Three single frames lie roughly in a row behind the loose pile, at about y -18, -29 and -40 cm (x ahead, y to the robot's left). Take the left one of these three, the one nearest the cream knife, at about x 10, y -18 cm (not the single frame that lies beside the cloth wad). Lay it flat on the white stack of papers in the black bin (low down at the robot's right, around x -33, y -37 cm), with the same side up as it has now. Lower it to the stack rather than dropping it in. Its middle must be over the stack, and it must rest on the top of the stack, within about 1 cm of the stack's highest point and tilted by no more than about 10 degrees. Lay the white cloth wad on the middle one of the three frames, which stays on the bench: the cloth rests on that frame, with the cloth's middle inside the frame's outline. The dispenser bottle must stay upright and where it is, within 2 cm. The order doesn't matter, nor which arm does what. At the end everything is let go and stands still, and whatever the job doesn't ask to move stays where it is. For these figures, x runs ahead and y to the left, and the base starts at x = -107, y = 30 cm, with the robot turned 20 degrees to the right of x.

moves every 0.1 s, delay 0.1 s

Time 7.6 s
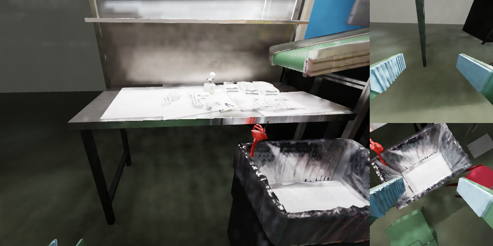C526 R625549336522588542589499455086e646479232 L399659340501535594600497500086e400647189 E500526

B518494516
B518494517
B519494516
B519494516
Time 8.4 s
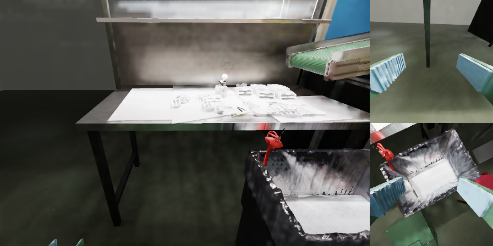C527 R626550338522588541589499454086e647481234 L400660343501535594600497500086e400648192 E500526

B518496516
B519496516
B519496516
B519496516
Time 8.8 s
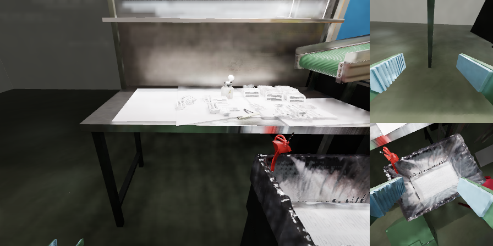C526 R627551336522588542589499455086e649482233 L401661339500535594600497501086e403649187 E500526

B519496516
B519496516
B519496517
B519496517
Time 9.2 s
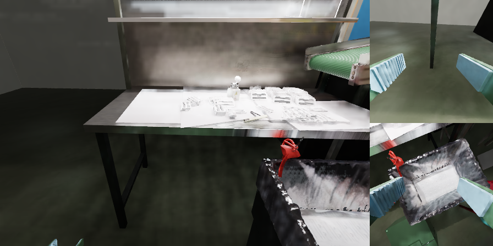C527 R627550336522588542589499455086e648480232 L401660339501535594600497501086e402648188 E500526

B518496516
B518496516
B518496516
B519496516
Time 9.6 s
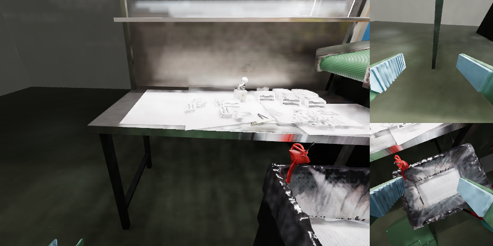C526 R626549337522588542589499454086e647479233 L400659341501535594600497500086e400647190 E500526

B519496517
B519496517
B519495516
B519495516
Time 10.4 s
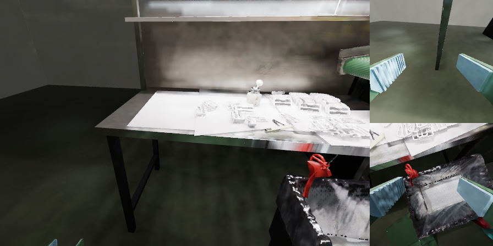C526 R627549336522588542589499455086e648479232 L401659339501535594600497501086e402647188 E500526

B518496517
B519496516
B519496516
B519496516
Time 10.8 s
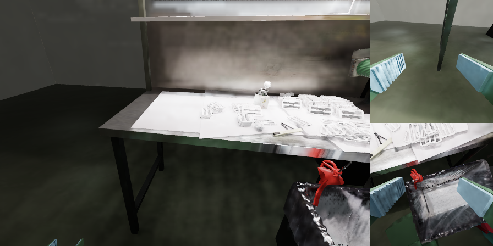C526 R628548337522588542590499456086e651478233 L402658337499535594600497502086e405646186 E500526

B519496517
B519496517
B519496517
B519495516
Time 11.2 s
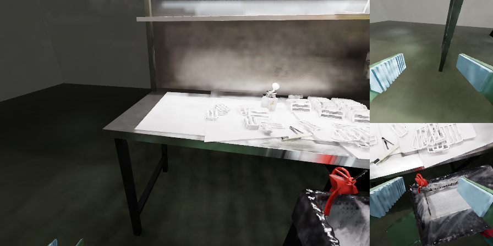C526 R626550336522588542590499455086e649481232 L401661337500535594600497501086e403649186 E500526

B519495516
B519495516
B519496516
B519496516
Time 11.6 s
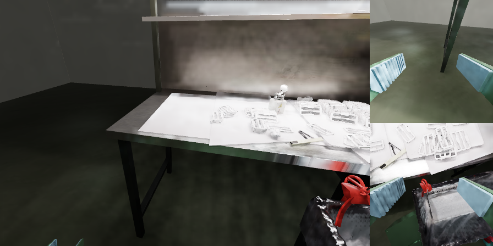C527 R630555336522588542589499455086e651485232 L404665339501535594600497501086e405653188 E500526

B519496517
B518496517
B518496517
B518496516
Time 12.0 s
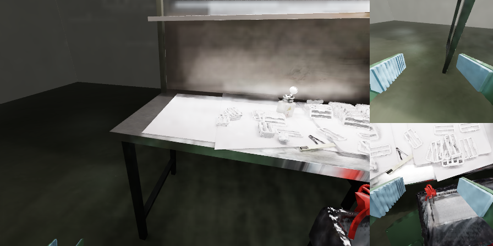C527 R627550337522588542589499455086e649481233 L401661339500535594600497501086e403648188 E500526

B519495516
B519495516
B519495517
B519496517
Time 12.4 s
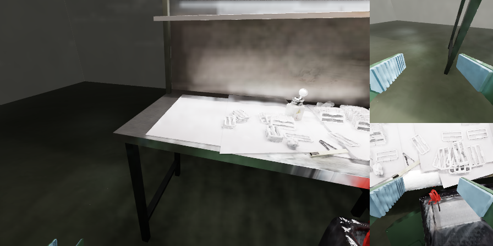C526 R629550338522588542589499455086e651481234 L403660341501535594600497501086e404648190 E500526

B519496516
B519496516
B519496516
B514497512
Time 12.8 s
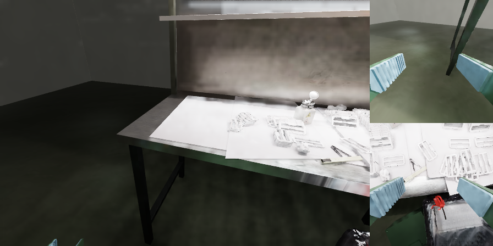C527 R627552338522588542589499455086e648482234 L401662342501535594600497500086e402650191 E500526

B509498507
hold
hold
hold
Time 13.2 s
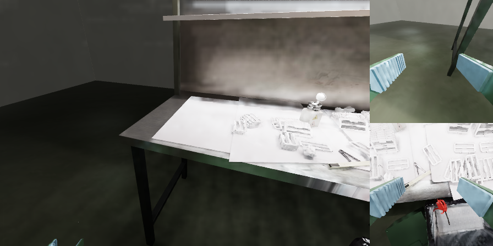C527 R628554334523588541589499454086e648484230 L402664340502535594600497499086e402652189 E499527

hold
E280518
E280518
E325507
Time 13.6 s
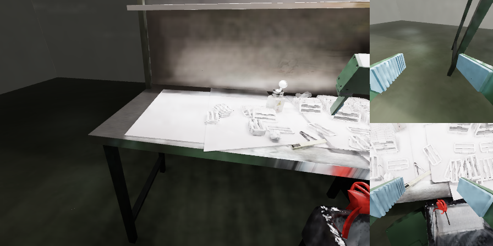C530 R612553352516588544595499468086e648483252 L388663323487535593599497515086e410651173 E487529

E394501
E465501
hold
hold
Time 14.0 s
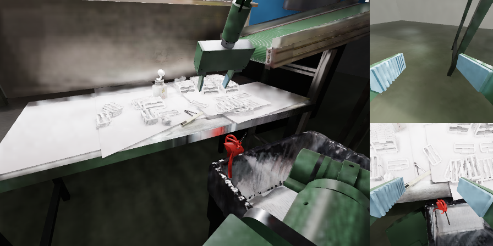C530 R526547398487588545596499529086e613478338 L361657244436535568572497569086e466645136 E456530

hold
R499501500500501501500e499500500
R496503500498505502500e494498502
R492504500495510503500e486495505
R488507500492514504500e479493508
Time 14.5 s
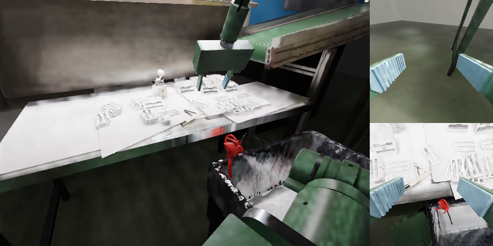C530 R525548398488589544597502523086e611477339 L361657244435535568572497570086e466645136 E456530

R485509500490518504500e473492510
R481511499489521505500e468492511
R477513499489524505500e464493513
R474515499489526504500e460494515
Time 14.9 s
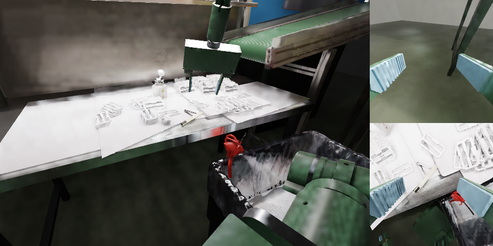C530 R518551398492594533599511493086e600474343 L361657244435535568572497570086e466645136 E456530

R471517498488527504500e457496516
R470518497488527503500e457499516
R468518496489527502500e456501516
R468519496490526502500e457504515
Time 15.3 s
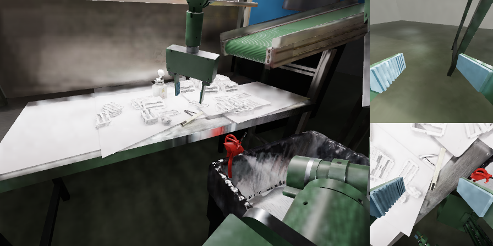C530 R505558397497598518587512452086e582473349 L361657244435535568572497570086e466645136 E456530

R469520495491524501500e460506514
R471519495491522500500e463507513
R475517494493518500500e468508510
R479514495494515500500e474507508
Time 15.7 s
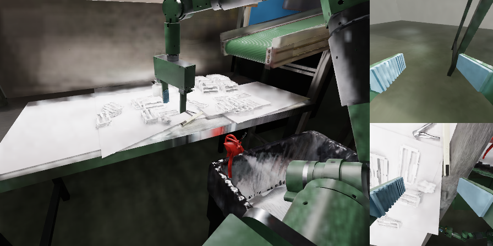C530 R492565394499600506564505423086e566475355 L361657244435535568572497570086e466645136 E456530

R485511497496511499500e481506507
R491507498498507499500e488504504
R497503499e496502501
hold
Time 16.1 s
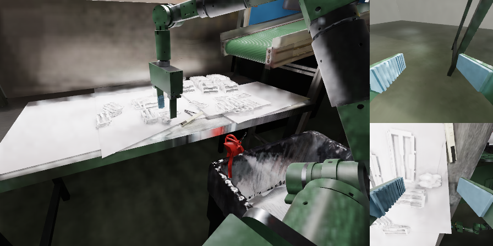C530 R487569393500600501553500415086e559477357 L361657244435535568572497570086e466645136 E456530

hold
hold
hold
R499503500500500500476
R498505501499500500476
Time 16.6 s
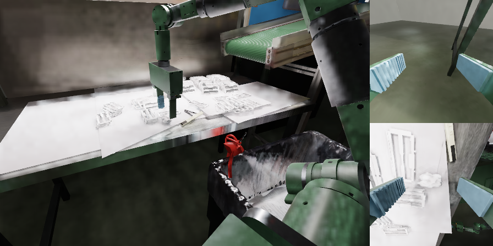C530 R487569393500600501552500415079e559477358 L361657244435535568572497570086e466645136 E456530

R498505501499500500490e506510515
R498506501e509512518
R499504501
R501504501
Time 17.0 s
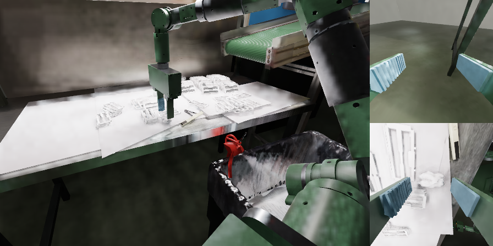C530 R486571394500600500552500415064e560480362 L361657244435535568572497570086e466645136 E456530

R500505500e507507509
R500505500e507509511
R499504499
R500505500
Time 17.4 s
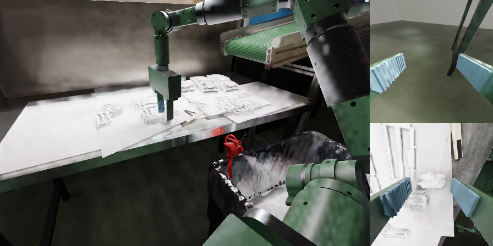C530 R486572394500600500552500415064e561482365 L361657244435535568572497570086e466645136 E456530

R500505500
R500505500
R500505500e505506507
R500504500e505507508
